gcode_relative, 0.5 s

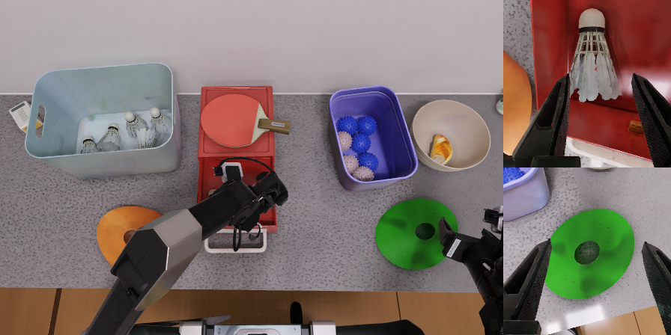R 248 -403 209, 71 -20 -67, -27 -96 0, 74. L 328 80 72, 31 30 -90, 10 -95 -29, 54. Camera 121 6 873, 36 0 -93, 0 -100 0

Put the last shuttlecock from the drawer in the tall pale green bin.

T1 G91 G1 X0.0 Y0.0 Z0.0 A0.0 B0.0 C0.0 S74.0
T2 G91 G1 X15.3 Y11.7 Z-33.4 A0.2 B-0.4 C-0.6 S13.5
